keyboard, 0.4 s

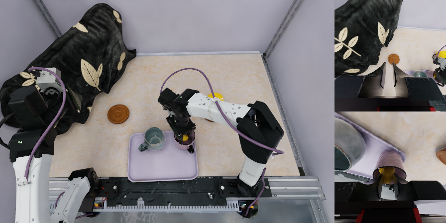R 51 775 312, -5 100 4, 85 2 52, 31. L -334 556 375, 5 37 93, 100 -9 -2, 20. Camera 855, -2 87 49, 100 2 0

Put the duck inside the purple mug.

R> w1 x31
